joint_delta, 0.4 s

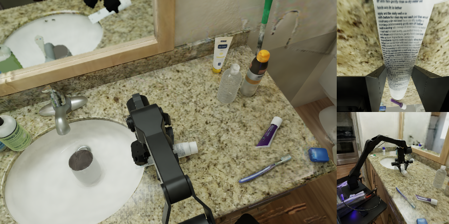R joints -22 124 108 -75 20 -79, 365 -209 28, -14 -32 -94, 84 -53 5, 37. Camera 146 0 758, 39 -35 -85, -67 -74 -1

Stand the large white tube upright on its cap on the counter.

R500497546449500500495
